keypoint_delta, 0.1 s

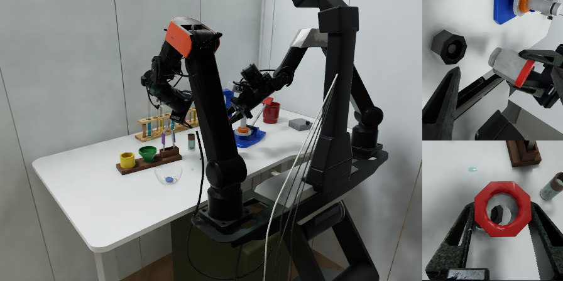R 46 359 1029, -79 56 -27, -39 -11 92, 42. L -51 333 1010, 52 64 56, 42 -77 48, 77. Camera 501, 0 39 92, 100 0 0

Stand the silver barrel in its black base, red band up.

R479513490505512511516519491 L490505494499509499479509500
